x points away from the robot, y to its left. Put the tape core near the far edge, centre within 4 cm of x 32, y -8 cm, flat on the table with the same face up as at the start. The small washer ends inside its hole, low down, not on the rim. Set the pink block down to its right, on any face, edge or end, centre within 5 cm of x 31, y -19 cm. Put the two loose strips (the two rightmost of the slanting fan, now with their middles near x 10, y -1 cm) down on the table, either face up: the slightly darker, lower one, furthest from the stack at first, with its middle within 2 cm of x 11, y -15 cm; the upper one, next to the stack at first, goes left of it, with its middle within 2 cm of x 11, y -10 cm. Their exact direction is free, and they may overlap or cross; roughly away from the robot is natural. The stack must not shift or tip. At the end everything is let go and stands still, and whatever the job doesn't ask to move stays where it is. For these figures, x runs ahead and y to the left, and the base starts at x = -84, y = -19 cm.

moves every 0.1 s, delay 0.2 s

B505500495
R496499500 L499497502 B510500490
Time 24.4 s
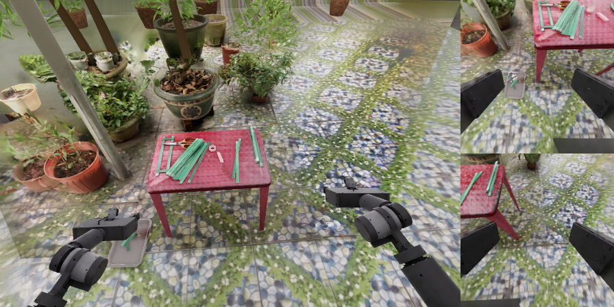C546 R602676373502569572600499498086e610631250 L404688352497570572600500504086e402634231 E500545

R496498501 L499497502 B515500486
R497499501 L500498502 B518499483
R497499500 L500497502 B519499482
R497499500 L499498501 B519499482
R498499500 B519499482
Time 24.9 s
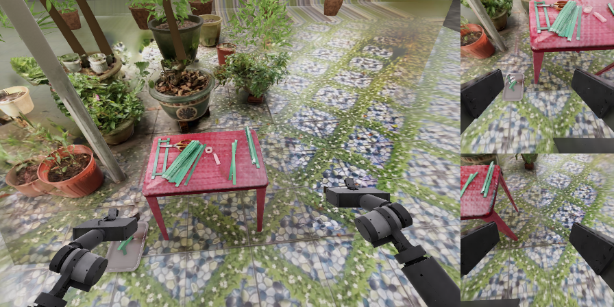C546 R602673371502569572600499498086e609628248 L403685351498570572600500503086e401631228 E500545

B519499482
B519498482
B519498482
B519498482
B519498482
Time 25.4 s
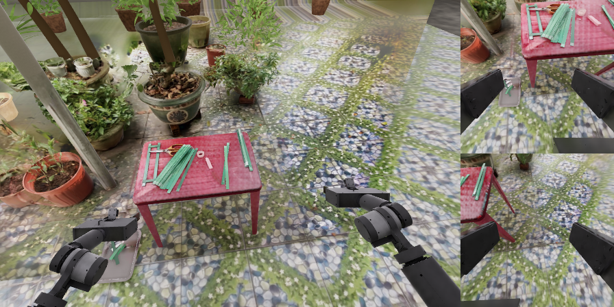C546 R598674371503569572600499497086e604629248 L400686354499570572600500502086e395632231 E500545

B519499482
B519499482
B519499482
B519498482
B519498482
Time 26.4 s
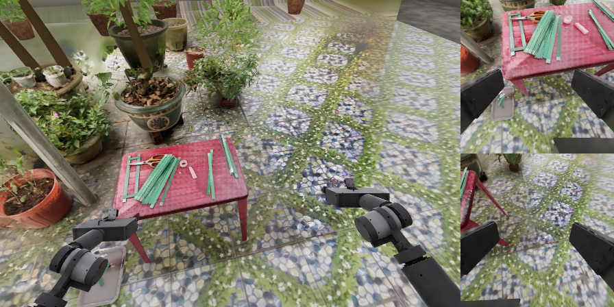C547 R599674371503569572600499496086e604629248 L401686355499570572600500502086e396632232 E500545

B519499482
B519499482
B519499482
B519498482
B519498482
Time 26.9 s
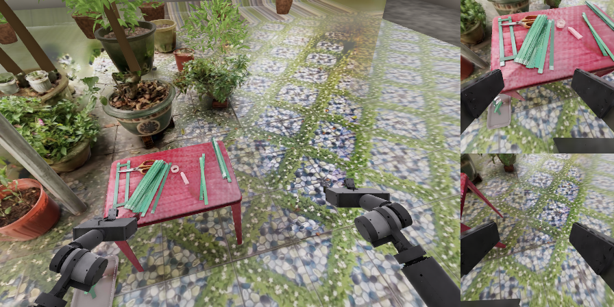C546 R599675373502569572600499497086e606630250 L401687355498570572600500503086e397633232 E500545

B519498482
B519498482
B519499482
B519499482
B519499482
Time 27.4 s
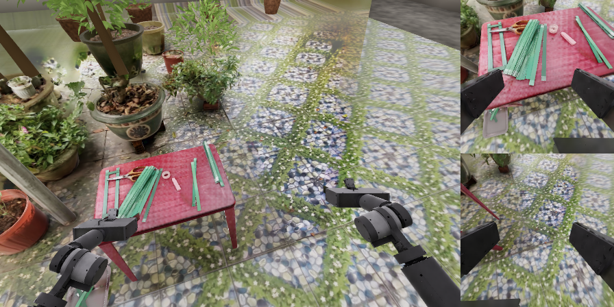C545 R601673372503569572600499497086e608628249 L403685354498570572600500503086e399631231 E500545

B519498482
B519498482
B519498482
B519499482
B520499482
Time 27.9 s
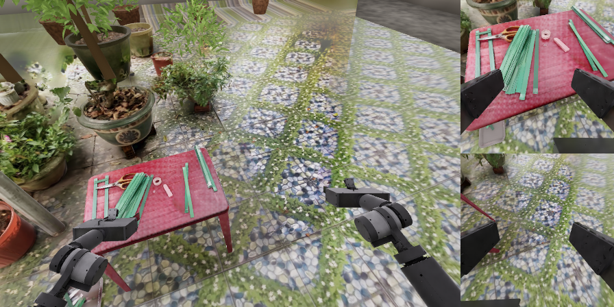C546 R595675369503569572600499497086e601630246 L397687351499570572600500502086e393633229 E500545

B520499482
B520498482
B519498482
B519498482
B519499482
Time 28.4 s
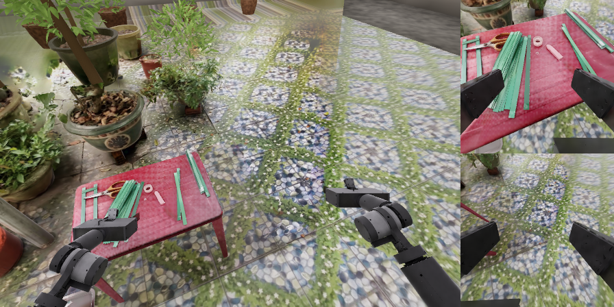C545 R604672376503569572600499497086e610627253 L406684359499570572600500502086e402630236 E500545

B519499482
B519499482
B519499482
B519498482
B520498482
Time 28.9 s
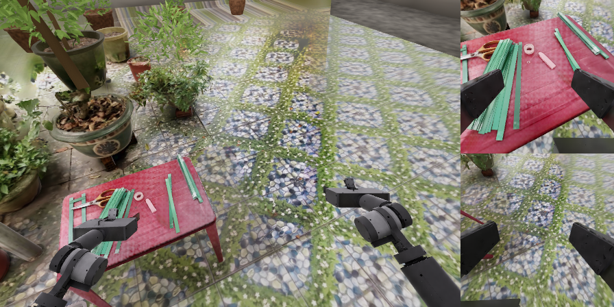C547 R599679375502569572600499498086e606635252 L401692355498570572600500503086e398637232 E500545

B520498482
B520499482
B519499482
B519499482
B519499482
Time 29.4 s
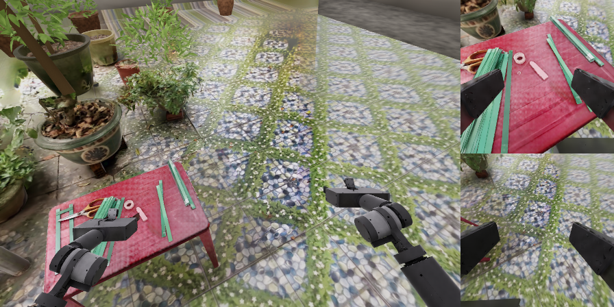C547 R599671368502569572600499498086e606626245 L401683348498570572600500503086e398629226 E500545

B519499482
B519498482
B519498482
B519498482
B520499482
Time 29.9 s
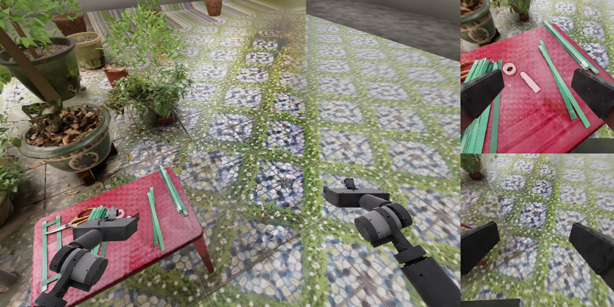C546 R599677370503569572600499497086e605633247 L401690353499570572600500502086e396635230 E500545

B520499482
B520499482
B520499482
B519499482
B519499482
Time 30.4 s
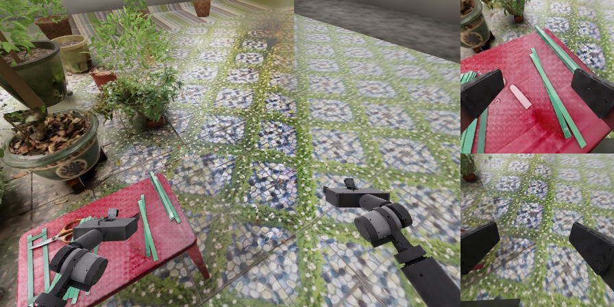C546 R600672374502569572600499498086e607628251 L402685354498570572600500504086e399630231 E500545

B519499482
B519499482
B519498482
B519498482
B519498482
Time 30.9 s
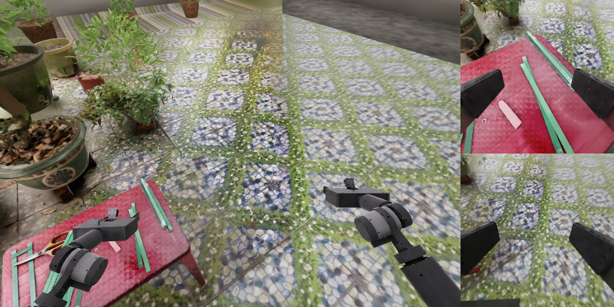C546 R602672369503569572600499496086e607627246 L404684354499570572600500501086e399630231 E500545

B520499482
B520499482
B520499482
B520499482
B519499482
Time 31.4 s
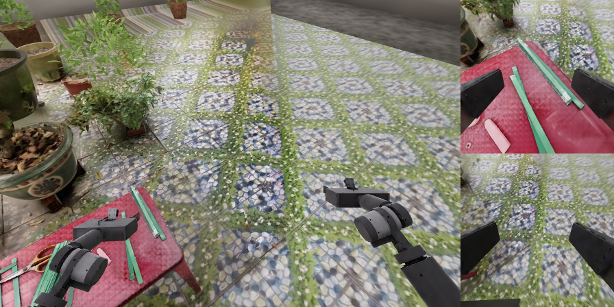C546 R600674370503569572600499496086e605629247 L402686354499570572600500502086e397632231 E500545

B519499482
B519499482
B519499482
B520499482
B515499487
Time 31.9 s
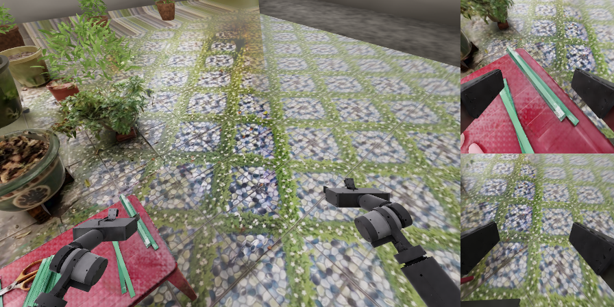C546 R598674372502569572600499498086e605629249 L400686353498570572600500503086e397632230 E500545

B510499492
B505500496
hold
hold
hold
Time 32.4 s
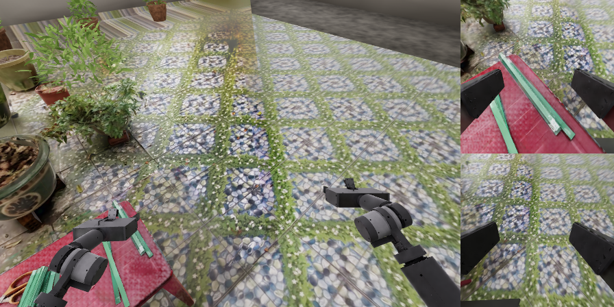C546 R599675369502569572600499498086e606630246 L401687349498570572600500504086e398633226 E506550

hold
E615591
E615591
E570547
E517509
hold
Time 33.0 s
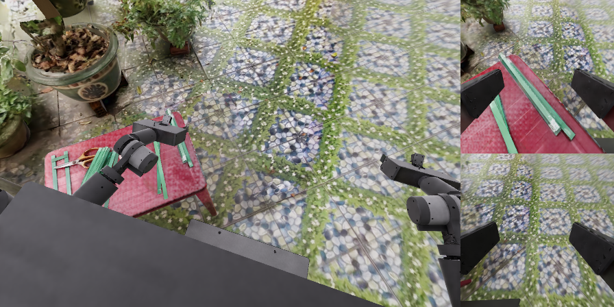C562 R635666329525569568594499465086e602622210 L442679375521570569596500471086e399624260 E520562

hold
L492502499498499500463
L483504497496497501463
L466508494492494502486
L452511491489492503500
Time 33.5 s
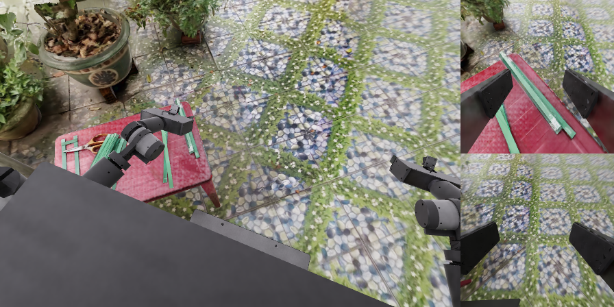C564 R645669325529569566592499461086e606624208 L451682380523571566595499468052e403627268 E523563

L443513490488491503500
L437515489486490503500
L434516488485489503500
L434515488485489503500
L440514489487490503500
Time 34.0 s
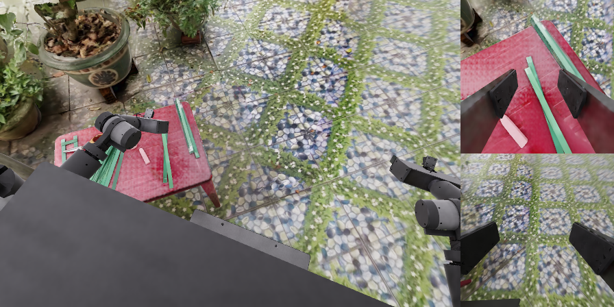C564 R645669325529569566592499461086e606624208 L416691372508588547599498488050e392624272 E523563

L447512491488491503500
L463513494492494502500
L476513497495496501500
L489513498497499501500
L498513500
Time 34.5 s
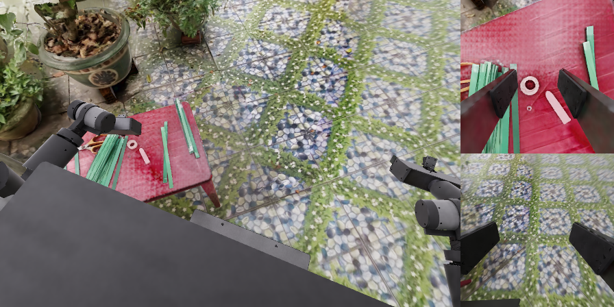C564 R645669325529569566592499461086e606624208 L395698367500595531600500500050e384621276 E523563

L500509500
L501505500
hold
hold
hold
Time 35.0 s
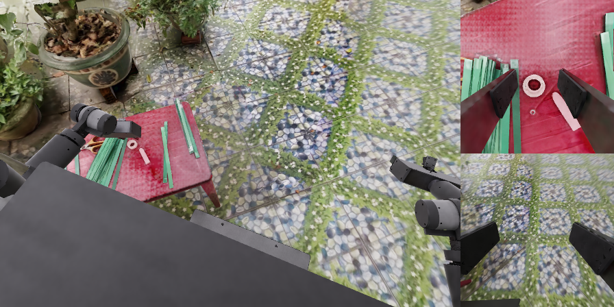C564 R645669325529569566592499461086e606624208 L394701368499595531600501500050e384620277 E523563

hold
L500497500
L500496500
L499495500
L499493499
L498495496
L496498494501500499500
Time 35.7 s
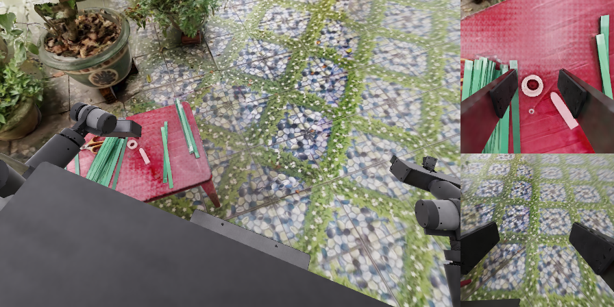C564 R645669325529569566592499461086e606624208 L395699368499595531600501500050e384620277 E523563

L495501494
L496502494
L498504496
L499507498
L499507499
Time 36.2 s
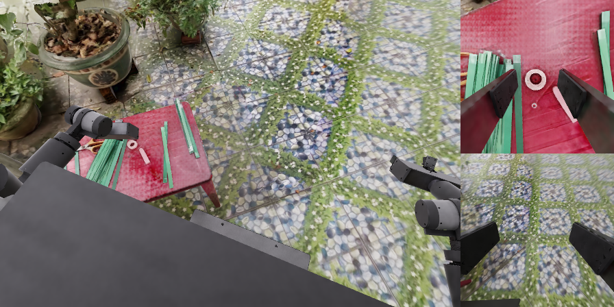C564 R645669325529569566592499461086e606624208 L393700365500595532600500500050e383620274 E523563

L500506499
L500503500
hold
hold
hold
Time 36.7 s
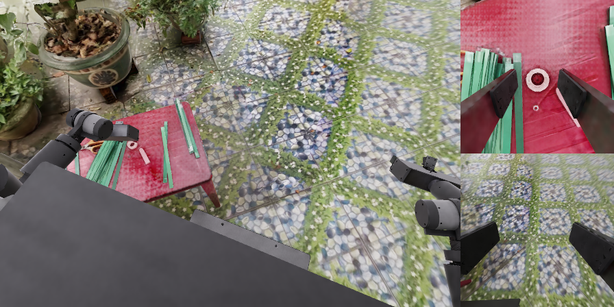C564 R645669325529569566592499461086e606624208 L393702365500595532600500500050e383620274 E523563

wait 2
L500505499
L499509499
L499514499499500499500
L500518499
L501512500
L501506500
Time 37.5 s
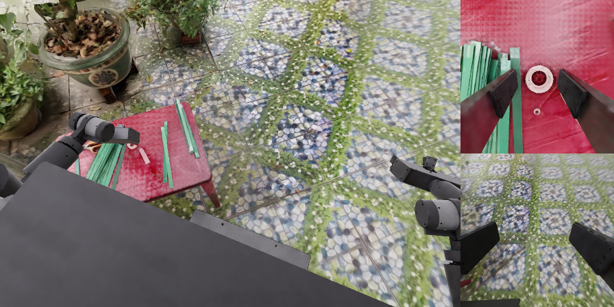C564 R645669325529569566592499461086e606624208 L392708364500595531600500500050e384621274 E523563

L500503500500500500481
L500501500500500500481
L500500500500500500493
L500500500500500500494
L500499500500500500494
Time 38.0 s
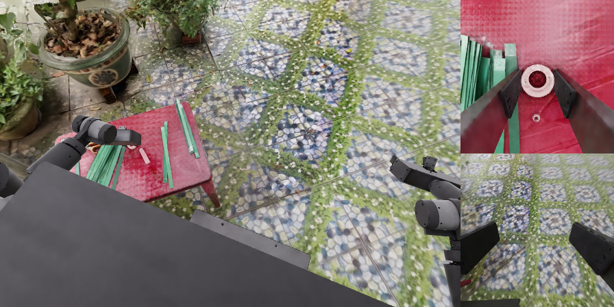C564 R645669325529569566592499461086e606624208 L392710364501595531600499500037e384621275 E523563

L500499500500500500504
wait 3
L500496500
L500492500
L497489507
L494487515
L487491533501498500500
L482496547501497501500
L483500549501497501500
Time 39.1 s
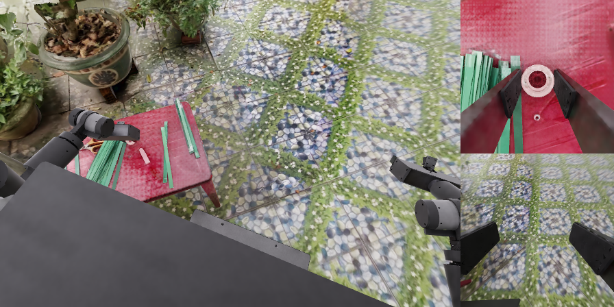C564 R645669325529569566592499461086e606624208 L390706371500595531600499501037e384619281 E523563

L485505543
L492507525
L498507509500499499500
L500506501
L500504499
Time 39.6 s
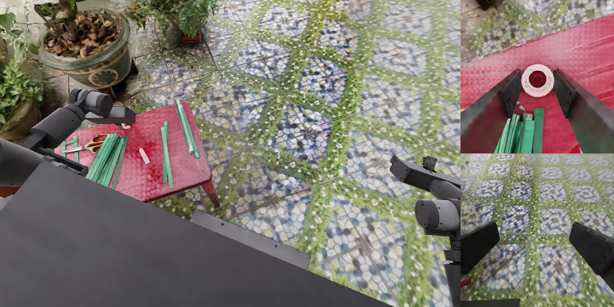C564 R645669325529569566592499461086e606624208 L382709387498595532600500504037e385613299 E523563

L500501501501500500514
L500499500500500500513
hold
hold
hold
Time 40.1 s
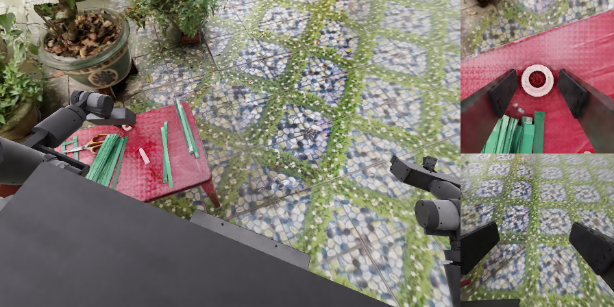C564 R645669325529569566592499461086e606624208 L382709387499595532600500504050e386613300 E523563

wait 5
L500497501
L500494500
L501491496
L501489492499500501500
L504493473493501501467
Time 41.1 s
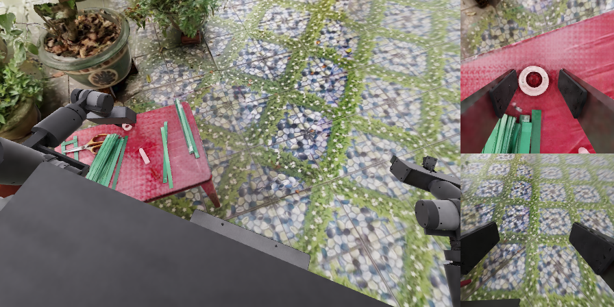C564 R645669325529569566592499461086e606624208 L384707387499595532600499504050e385614298 E523563

L509498454489502500467
L512500441486502500489
L513501433484502501500
L511503442486502501500
L509505450488502501500
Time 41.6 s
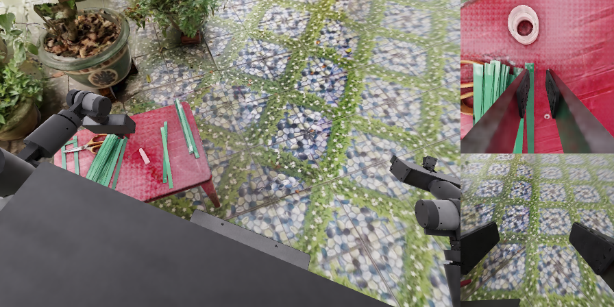C564 R645669325529569566592499461086e606624208 L388704363499599512600501501018e382616289 E523563

L506507470493501500500
L502510489
L500509497
L500508499
L501504500
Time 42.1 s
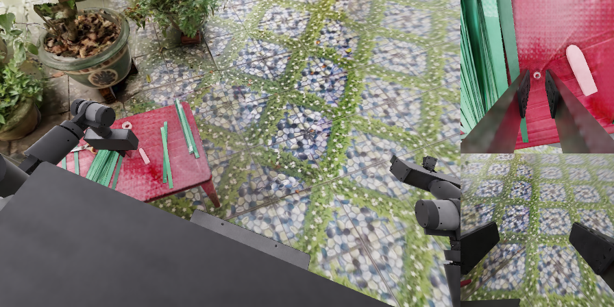C564 R645669325529569566592499461086e606624208 L391709349499600501600501500018e382618284 E523563

hold
hold
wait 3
L500501500499500500500
L500502500
L500504499
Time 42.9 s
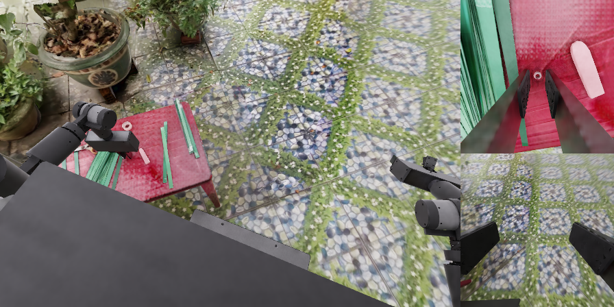C564 R645669325529569566592499461086e606624208 L392710349499600500600501500018e383618284 E523563

L499505499
L500504500
L500502500
L500501500499500500489
L500500500499500500489
